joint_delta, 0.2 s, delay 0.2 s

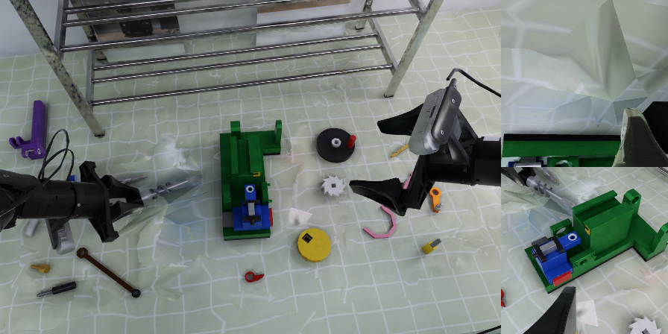R joints 0 78 -54 64 49 -90, 334 -149 216, 49 65 -58, 81 -59 3, 100. L joints 11 112 -65 -55 51 -59, 393 232 42, 25 -58 -78, 95 29 9, 26. Camera 92 59 676, 47 -7 -88, -14 -99 0

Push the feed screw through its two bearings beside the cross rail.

L507508518428532842474
